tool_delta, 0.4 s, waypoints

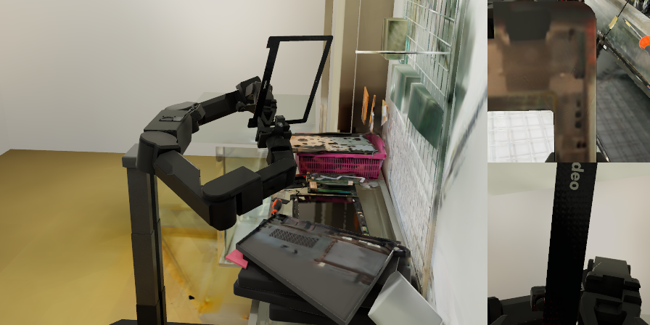R 79 468 1685, -20 -52 83, 97 1 24, 57. L 82 519 1809, 6 34 -94, -19 93 32, 17. Base. Camera 759, 0 34 94, 100 0 0

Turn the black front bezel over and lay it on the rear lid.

R501499513505512499501 L501495498504506511483 B500500500
